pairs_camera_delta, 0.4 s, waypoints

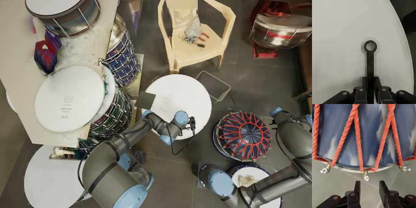R 958 184 1171, -7 28 96, -29 -93 25, 34. L 172 179 1038, 14 36 92, 0 93 -37, 14. Camera 1541, -8 -32 -94

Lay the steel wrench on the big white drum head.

R: grip=-1 | L: position x=-2 y=-5 z=-15 rotation rx=+0.0 ry=+0.0 rz=-0.1 grip=-14
